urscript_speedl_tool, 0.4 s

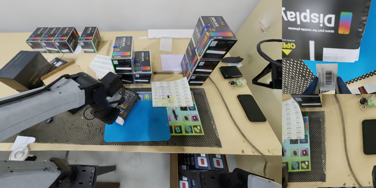R 377 263 197, 1 90 44, 100 1 -5, 98. L -148 488 164, 1 100 -5, 89 -4 -44, 20. Camera 560, -2 85 52, 100 2 0

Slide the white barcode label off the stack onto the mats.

speedl(in_tool([0.000, 0.000, 0.000, 0.00, 0.00, 0.00]), a=5) # right
rq_move(0) # right
speedl(in_tool([-0.056, -0.004, 0.050, 0.04, -0.02, -0.66]), a=5) # left
rq_move(209) # left
